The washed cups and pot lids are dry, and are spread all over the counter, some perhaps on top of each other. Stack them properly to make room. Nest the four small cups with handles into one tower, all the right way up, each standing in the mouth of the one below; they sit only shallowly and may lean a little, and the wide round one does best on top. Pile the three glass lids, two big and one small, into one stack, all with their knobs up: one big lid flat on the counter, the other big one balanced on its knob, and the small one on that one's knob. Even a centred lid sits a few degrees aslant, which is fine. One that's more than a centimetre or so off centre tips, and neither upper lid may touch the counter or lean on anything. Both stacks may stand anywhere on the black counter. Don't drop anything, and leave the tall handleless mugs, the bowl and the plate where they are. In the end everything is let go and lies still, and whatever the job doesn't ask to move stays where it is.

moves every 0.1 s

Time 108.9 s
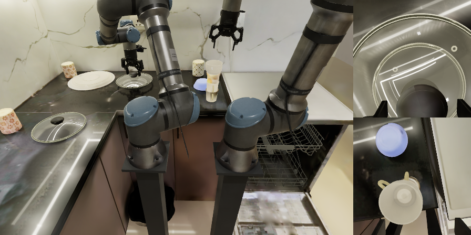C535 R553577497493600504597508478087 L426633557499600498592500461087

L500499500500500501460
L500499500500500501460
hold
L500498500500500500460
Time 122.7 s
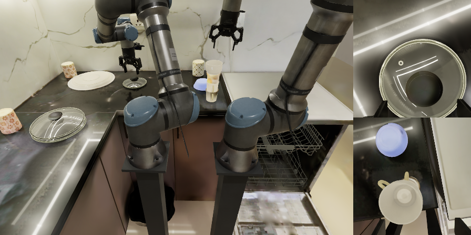C535 R553577497493600504597508478087 L424629556500600500593500462087

L509504505
L505503502
L502502501
L501502501
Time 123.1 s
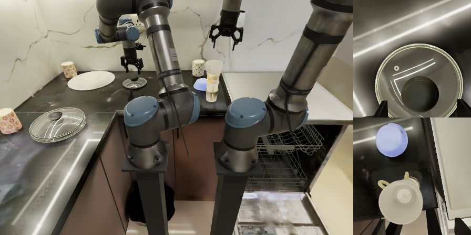C535 R553577497493600504597508478087 L426630557500600500592500461087

hold
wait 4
L499503499
L499506500
L499507500
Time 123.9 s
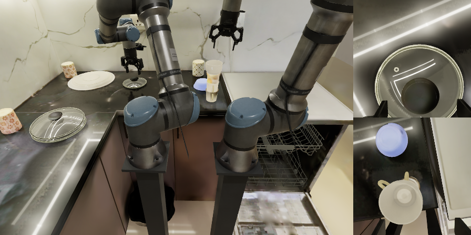C535 R553577497493600504597508478087 L426630557500600500592500461087

L499509499
L499511499499500500500
L499511499
L500511499
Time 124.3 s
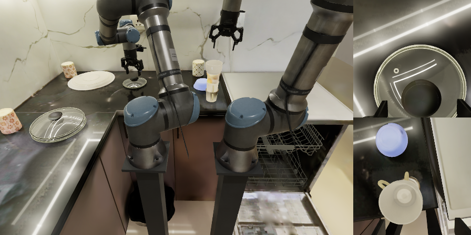C535 R553577497493600504597508478087 L426633557500600500592500461087

L500510499
L500510499
L500509499
L500508499
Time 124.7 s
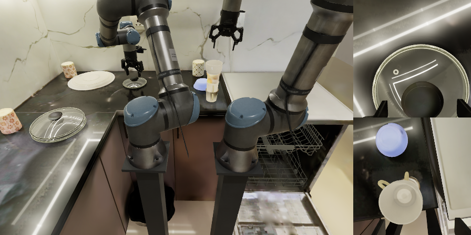C535 R553577497493600504597508478087 L425635557500600500592500461087

L500508499
L500507498
L500506498
L501506498
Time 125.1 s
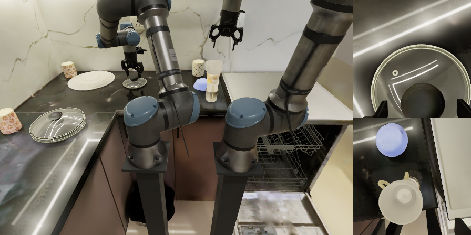C535 R553577497493600504597508478087 L425636557500600500592500461087

L500505499
L500505499
L500505499
L500505499
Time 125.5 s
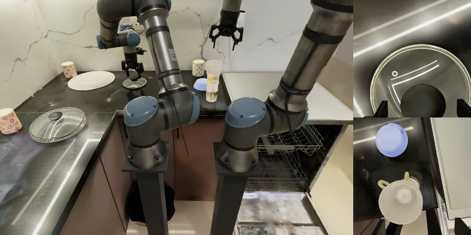C535 R553577497493600504597508478087 L425637557500600500592500461087

L500505499
L501505498
L501505498
L501506498
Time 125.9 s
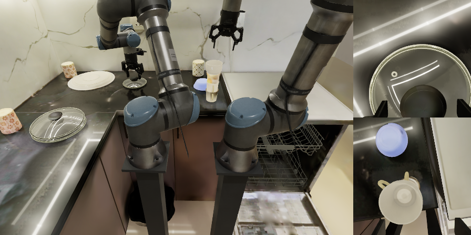C535 R553577497493600504597508478087 L425638557500600500592500461087

L500505499
L500504499
L500503499
L500502499
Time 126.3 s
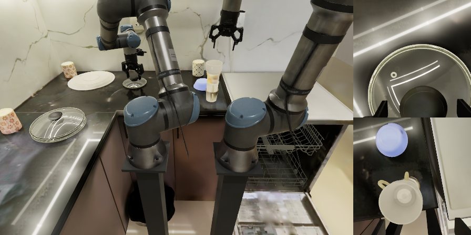C535 R553577497493600504597508478087 L425639557500600499592500461087

L500502499
L500502499
hold
hold
hold
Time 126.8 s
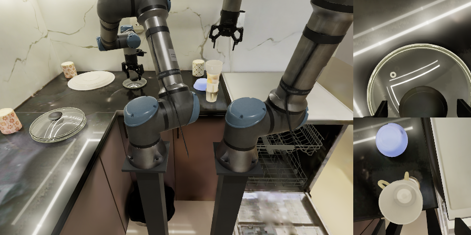C535 R553577497493600504597508478087 L426640557500600499592500461087

hold
hold
L500499500500500500460
L500499500500500500460
L500499500500500500460
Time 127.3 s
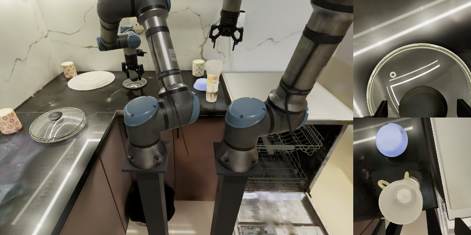C535 R553577497493600504597508478087 L426640557500600499592500461082

hold
L500499500500500500460
L500499500500500500460
L500496500500500500460
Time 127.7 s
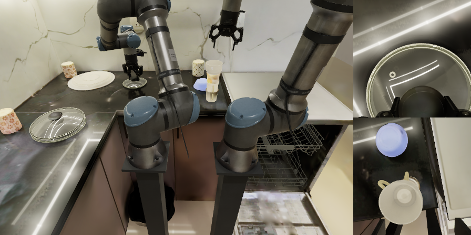C535 R553577497493600504597508478087 L426640557500600499592500461059

L500496500500500500460
L500490500500500500460
L500484501
L499479501
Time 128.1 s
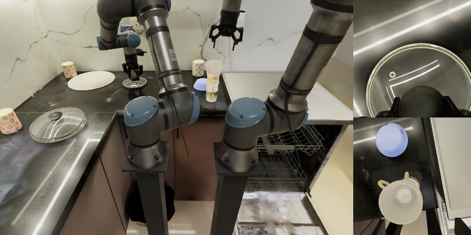C535 R553577497493600504597508478087 L426638557500600499592499461059

L499475501
L499480501
L499484501
L499489501
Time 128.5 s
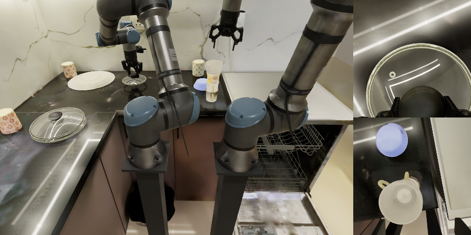C535 R553577497493600504597508478087 L426634557500600498592499461059

L499493501
L499495502
L500496502
L500497501
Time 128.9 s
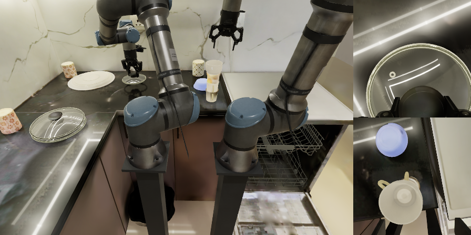C535 R553577497493600504597508478087 L426633557500600499592499461059

L500498501
hold
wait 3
L493499496500498500490
L473496483500494500490
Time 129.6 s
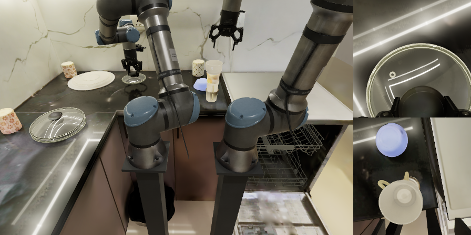C535 R553577497493600504597508478087 L425632557500600499592500461059

L443490463500487500490
L410485435500479500490
L382479406500472500490
L402483418500476500490
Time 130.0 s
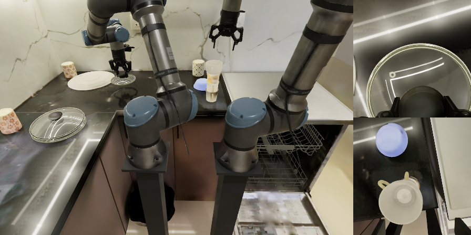C535 R553577497493600504597508478087 L407628544500600499597500475059

L392481395500471499490
L423486419500478499490
L413484392500472499490
L436488416500479500490
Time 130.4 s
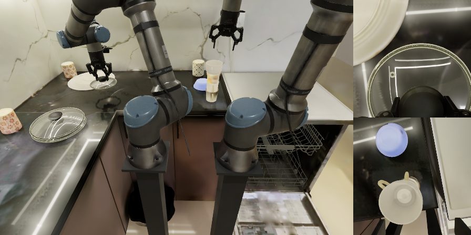C535 R553577497493600504597508478087 L384624522500600499600499496059

L427486386500472500490
L446490411500478500490
L441489382500472500490
L457492408500478500490
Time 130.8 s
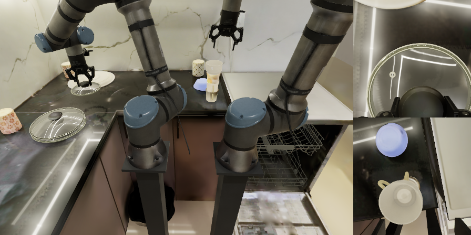C535 R553577497493600504597508478087 L369621497500600499599500516059

L456491384500473500490
L461491369501469500490
L471494392501474500490
L478495385501473500490
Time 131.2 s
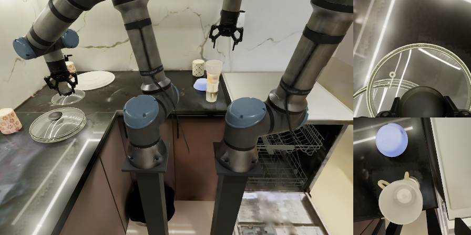C535 R553577497493600504597508478087 L359619470500600500592500538059

L487497392500474499490
L493498400500475499490
L497499419500480499490
L500500445500486499490
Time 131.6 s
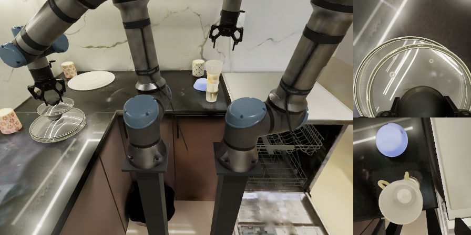C535 R553577497493600504597508478087 L357618446501600500583499556059

L501501467500492500490
L502501483500496500490
L501501492
L501501496
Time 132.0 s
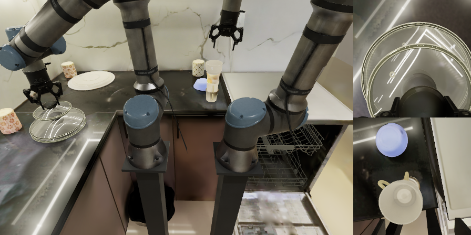C535 R553577497493600504597508478087 L357617440500600500580499560059

L501501498
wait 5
L500502501
L500503501
L500504501
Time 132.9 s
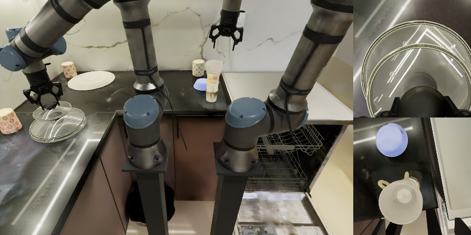C535 R553577497493600504597508478087 L357618440500600500580500560059

L500505501
L500506500
L500506500
L500506500501500500490
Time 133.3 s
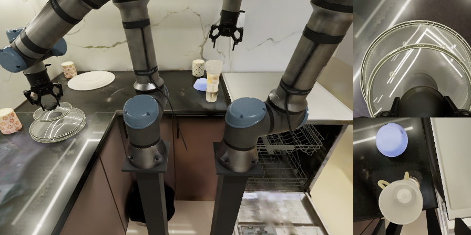C535 R553577497493600504597508478087 L357619440500600500580500560059

L500505500
L500504500
L500504500
L500504500
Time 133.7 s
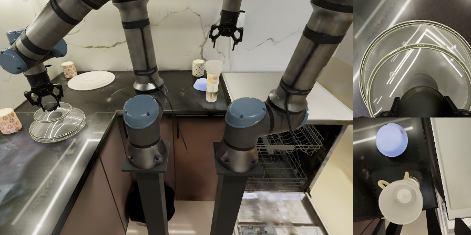C535 R553577497493600504597508478087 L357620440500600501580499560059

L500505500
L500505500
L500504500
L500504500
